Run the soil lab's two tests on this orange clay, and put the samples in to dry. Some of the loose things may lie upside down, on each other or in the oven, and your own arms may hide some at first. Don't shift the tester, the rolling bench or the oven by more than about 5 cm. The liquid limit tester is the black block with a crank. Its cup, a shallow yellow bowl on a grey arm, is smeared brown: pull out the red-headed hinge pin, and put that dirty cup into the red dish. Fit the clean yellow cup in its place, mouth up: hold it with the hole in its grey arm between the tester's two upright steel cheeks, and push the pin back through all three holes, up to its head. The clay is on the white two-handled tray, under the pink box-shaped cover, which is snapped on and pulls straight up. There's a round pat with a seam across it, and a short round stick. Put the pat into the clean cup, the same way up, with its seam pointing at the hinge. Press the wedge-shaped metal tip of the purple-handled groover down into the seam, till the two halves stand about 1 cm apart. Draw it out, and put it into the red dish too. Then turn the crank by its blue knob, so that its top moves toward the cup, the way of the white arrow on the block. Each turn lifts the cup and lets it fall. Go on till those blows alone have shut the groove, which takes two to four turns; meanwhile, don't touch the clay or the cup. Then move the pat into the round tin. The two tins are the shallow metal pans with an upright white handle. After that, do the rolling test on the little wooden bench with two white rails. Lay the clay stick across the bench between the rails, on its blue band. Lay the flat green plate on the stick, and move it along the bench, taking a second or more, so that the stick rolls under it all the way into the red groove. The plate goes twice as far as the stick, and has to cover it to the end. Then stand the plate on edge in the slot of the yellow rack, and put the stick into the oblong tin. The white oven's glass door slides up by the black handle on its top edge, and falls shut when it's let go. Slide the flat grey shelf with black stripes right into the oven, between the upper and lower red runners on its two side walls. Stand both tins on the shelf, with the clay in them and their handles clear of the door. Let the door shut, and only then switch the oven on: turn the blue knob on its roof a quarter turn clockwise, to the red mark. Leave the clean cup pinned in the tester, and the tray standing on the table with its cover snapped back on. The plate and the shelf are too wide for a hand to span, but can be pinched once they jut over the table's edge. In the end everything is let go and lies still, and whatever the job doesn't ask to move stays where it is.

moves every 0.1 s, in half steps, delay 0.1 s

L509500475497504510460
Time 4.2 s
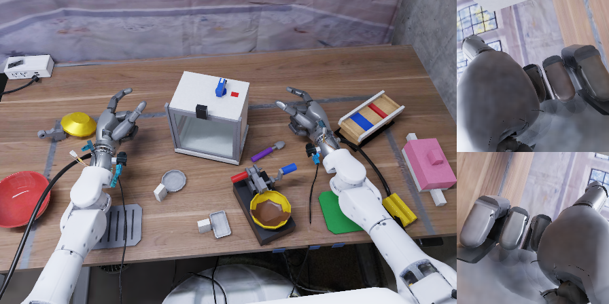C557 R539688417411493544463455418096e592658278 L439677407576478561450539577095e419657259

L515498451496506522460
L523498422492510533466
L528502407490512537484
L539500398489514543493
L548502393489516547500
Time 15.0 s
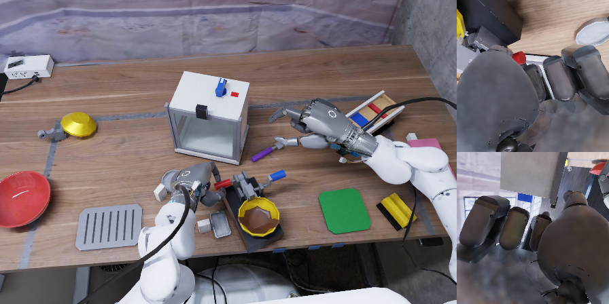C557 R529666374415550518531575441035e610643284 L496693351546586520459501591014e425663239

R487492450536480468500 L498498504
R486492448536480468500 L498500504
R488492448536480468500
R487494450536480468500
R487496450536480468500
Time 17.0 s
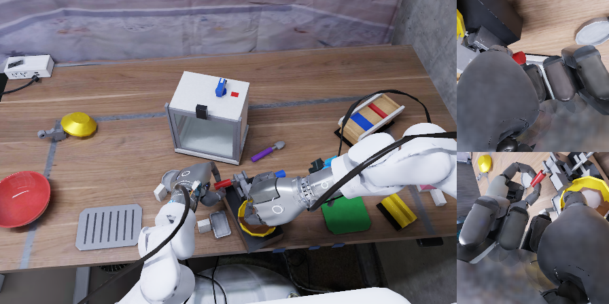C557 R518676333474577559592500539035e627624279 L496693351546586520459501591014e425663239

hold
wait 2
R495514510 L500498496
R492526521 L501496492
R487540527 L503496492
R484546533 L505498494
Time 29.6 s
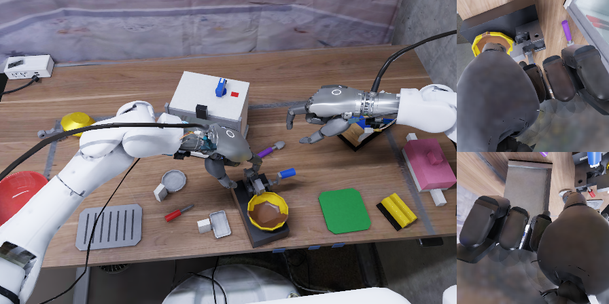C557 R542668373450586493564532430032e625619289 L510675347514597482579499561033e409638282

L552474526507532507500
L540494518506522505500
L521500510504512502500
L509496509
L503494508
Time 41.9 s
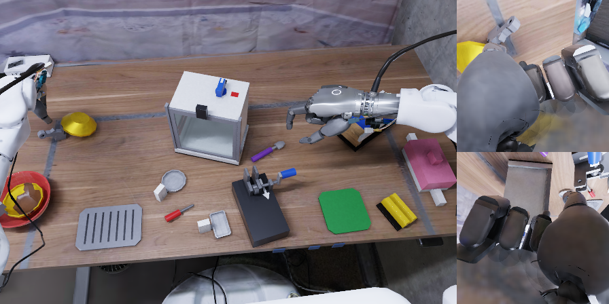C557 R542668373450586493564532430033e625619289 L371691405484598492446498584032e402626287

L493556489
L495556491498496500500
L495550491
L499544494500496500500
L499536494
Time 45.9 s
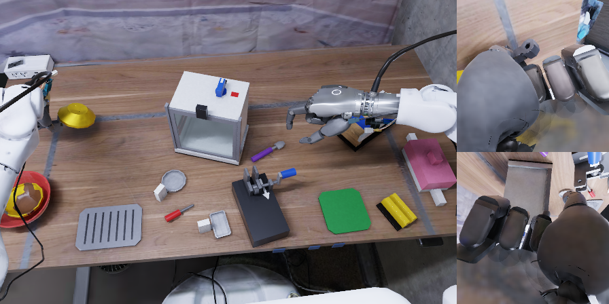C557 R542668373450586493564532430033e625619289 L374693400485598490443499582012e401629282

hold
hold
R481498492495500506500 L515498490507500493491
R459494486489500511500 L532494479512502485491
R444496476484500514500 L548494463517504478491
R439498473484500514500 L557496454519504472491
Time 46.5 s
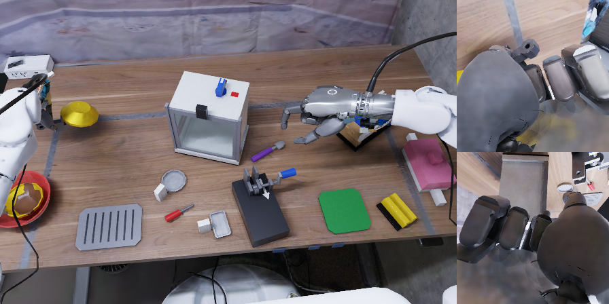C557 R537666371445583490562532428033e624621289 L379691398492600497444498583012e399631276

R437498473484500516500 L569494441524506468491
R435498473482500516500 L578496432528506465491
R437498473482500516500 L585498425528506463491
R437496471482500516500 L585504421526506461491
R437496471482500516500 L587502423526508461491
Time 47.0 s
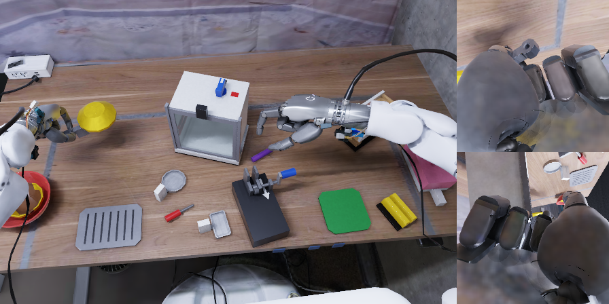C557 R520664365433571478556529422033e621627288 L400684385526594524447493585012e396639248

R435496473484500516500 L589504423527506459491
R435496473484500518500 L589502423527506459491
R435496473484502518500 L589502423527506457491
R437498473482502516500 L588500427529506457491
R437496471482500516500 L588500429529506457491
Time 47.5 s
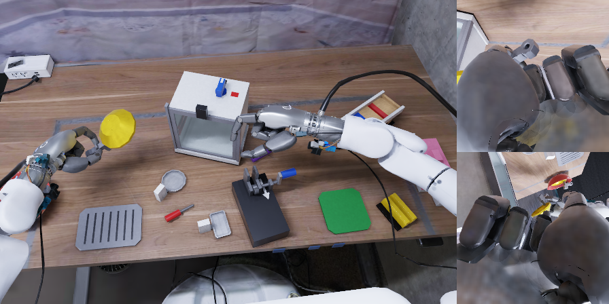C557 R505663360424557471551526418033e617633288 L421681371555572542450488586012e403648225

R437496473484500516500 L590498429527506457491
R435498473484500516500 L588498431527504457491
R441504473489500513500 L590498433527504457491
R448508476491500509500 L594498434527506457491
R471506487 L593496438527506457491
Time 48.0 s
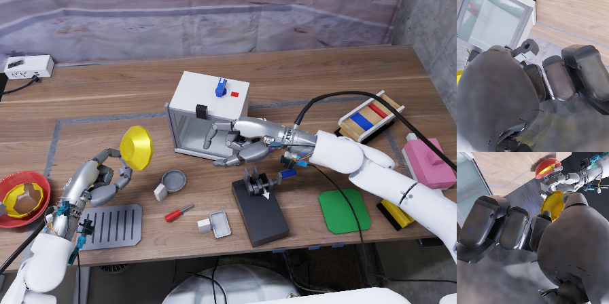C557 R490663354417543465547522415033e612640287 L443677355577536553450483585012e418654210

R491502493 L591494441527506457491
L588494453524506462491
L584494467522504468491
L569492495512502481491
L557496516505502490491
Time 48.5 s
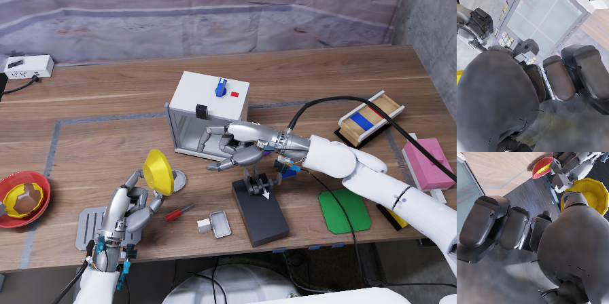C557 R488663353416542464547522415033e610641287 L463675343585500552449480584012e431660210

L528492517
L511494507
L502496502
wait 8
R485508494
R471514489
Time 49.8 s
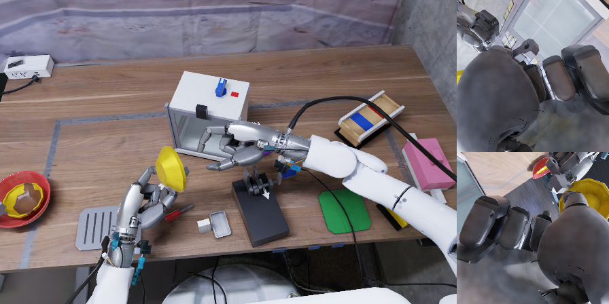C557 R487663353416542465547522414033e610642287 L469674345586497552449480584012e435662213

R458518481
R452522477
R454522477
R458520477
R466516482
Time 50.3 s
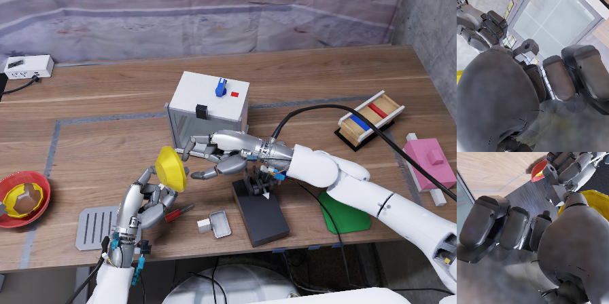C557 R478668349416542465547522414033e606645287 L469674345586497552449480584012e435662213

R471514485
R483508490498500502466
R492504495498500502466
R500504500500502500491
R500502500500500500491
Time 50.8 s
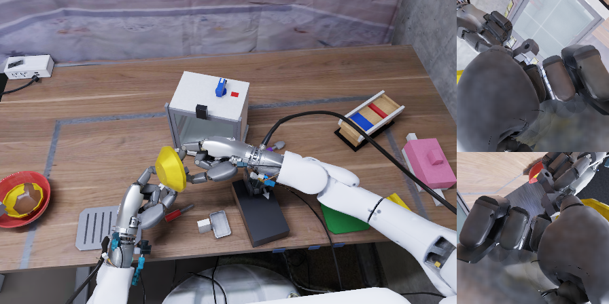C557 R473670347416541465547522414012e603648286 L469674345585497552449480583012e435662213

R500502500500500500491
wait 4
L500500500500500500527
L500500500500500500527
L500500500500500500518
hold
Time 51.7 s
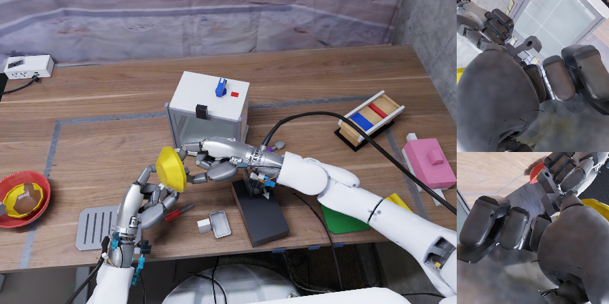C557 R474670347416541465546522414012e603648286 L469674345586497552449480583031e435662213

hold
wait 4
L485502490
L468502480
L455510473495500508500
L451518469491498513500
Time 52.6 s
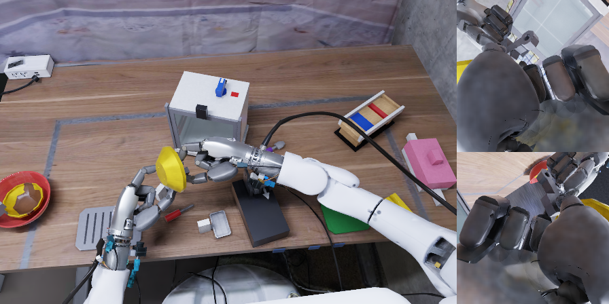C557 R474670347416541465546522414012e603648286 L465674343585497552449480583032e434661211

R513500507502500498491 L465524474481498522500
R529500515504498496491 L478532480475498529500
R536502516513494493491 L488532483470498535500
R536502516521492488491 L488534483470498537500
R537502510532488483491 L492530485470498537500
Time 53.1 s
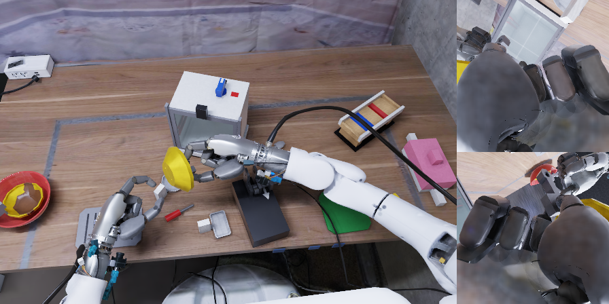C557 R478670348419546464551525417012e605645288 L458682340581526552450485586032e428654200

R539500510536486482491 L493530487470498537500
R539500510540484480491 L495528487472498537500
R539500508542482480491 L495528489472498537500
R540498506542482480491 L497528492472498535500
R539500508540484480491 L503526494472498533500
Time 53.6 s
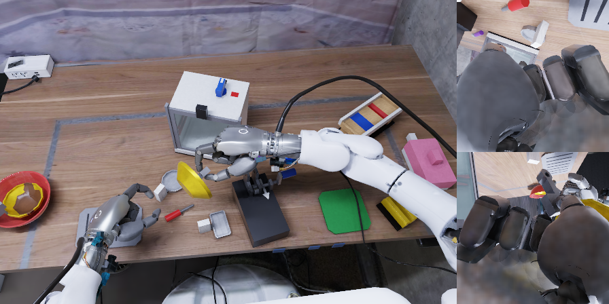C557 R487672348433569472567540438012e608639293 L455692337564564541451493587032e425649193

R540498506540484480491 L505526494474498531500
R538496506542482480491 L508520499477500528500
R538494506542482480491 L514524504484500520500
R536494504542482480491 L519526510490502515500
R536494504542482480491 L515518506495502508500
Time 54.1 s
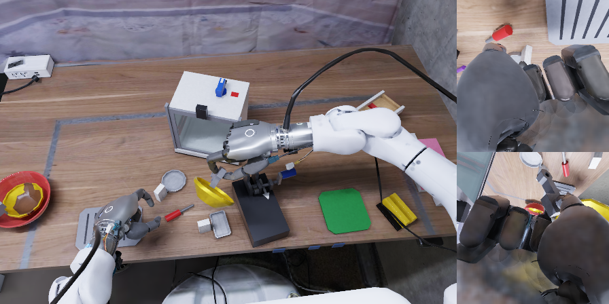C557 R496673348451587492583544466012e612631296 L455700336545585527450499587032e422651199

R536494502542482480491 L508506505
R536494502542482480491
R536496502542482480491
R534496502542482480491
R534496500542482480491
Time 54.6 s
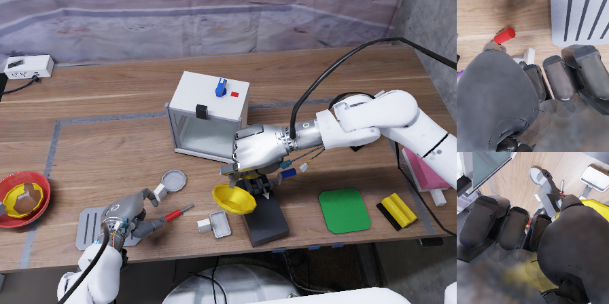C557 R506674348467593519594534496012e617625295 L456702337543586526450499587032e422652201

R534498498540480480491
R537500496540480480491
R536502498540482480491
R535504496540482480491
R531510493534484484491
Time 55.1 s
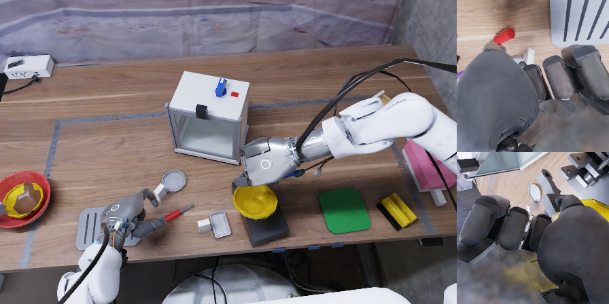C557 R515674348478585547597513521012e622621291 L456702337543586526451499587032e421652201

R527516495530486485491
R516534498519492490491
R506546497509496495491
R503534494
R501516494
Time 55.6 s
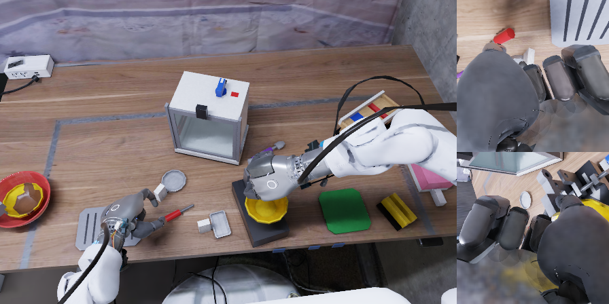C557 R519681348481577561595499531012e626619287 L456702337543586526451499587032e422652201

hold
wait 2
L508512503
L513524505500498500500
L521536508500496498500
L525540511500494498500
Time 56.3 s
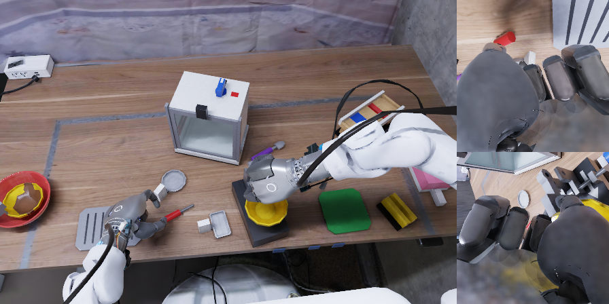C557 R519682347481577561595499531012e626620286 L458705338542587526450499587032e423653202

L525540511
L525536511498496498500
L519528510
L517522510
L509510507502498500466
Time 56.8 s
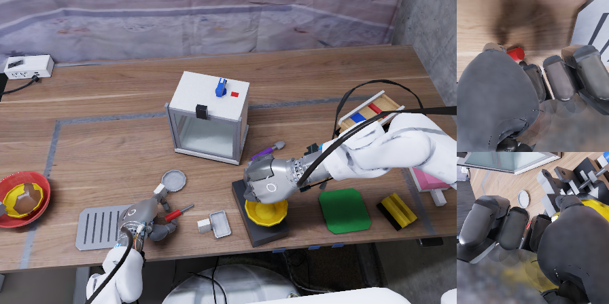C557 R519682347481577561595499531012e626620286 L462714340542587526447500585032e427657205

L506502503502498500466
L504498500500500498489
L502498500500500498489
L500498500500500500489
hold
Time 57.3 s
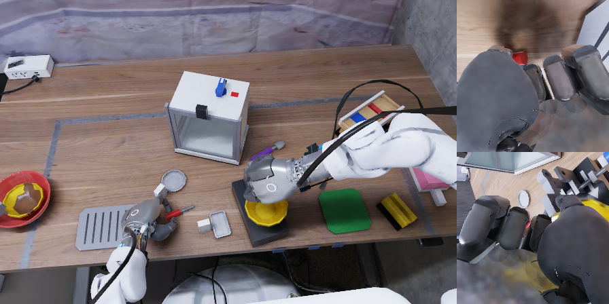C557 R519682347481577561595499531012e626620286 L463715340542587527447499585014e428657206

hold
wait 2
L502478500
L502460500
L515442510496504498490
L529436515492508495490
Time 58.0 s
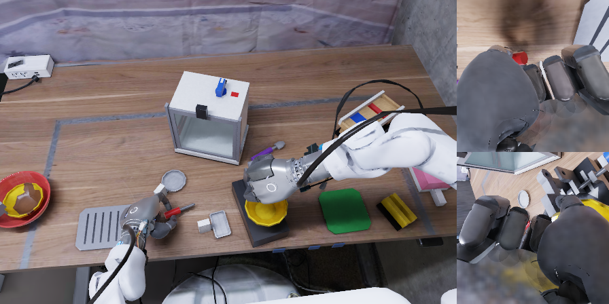C557 R519682347481577561595499531012e626620286 L464711340542587525447501585014e428658207

L556430536489516493490
L575432546485522490490
L581432555485524490490
L576434559487522493490
L569448552489516493490
